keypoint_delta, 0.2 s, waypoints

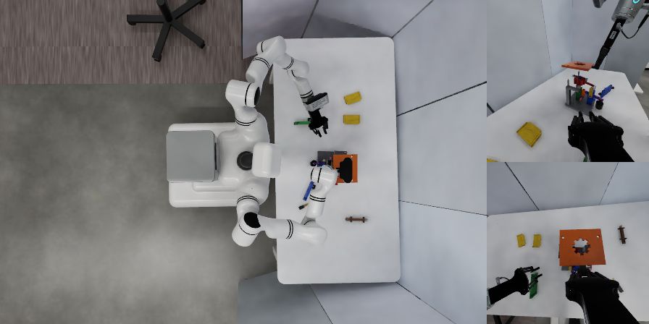R 377 1818 24, 28 96 9, 2 8 -100, 16. L 365 1905 190, 42 47 -78, -88 0 -47, 16. Camera 2007, 0 100 3, 100 0 0

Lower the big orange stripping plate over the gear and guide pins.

R490514537497505461494499492 L500500500504500502496500498
